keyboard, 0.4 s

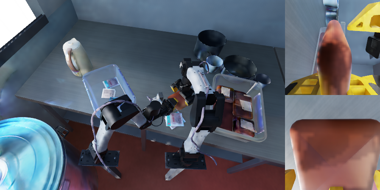R 215 755 494, 0 100 0, 55 0 -84, 93. L 186 782 471, 83 11 54, 9 -99 7, 15. Camera 890, -1 83 56, 100 1 0

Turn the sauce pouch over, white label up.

R> r38 w1 i2 L> r1 x5
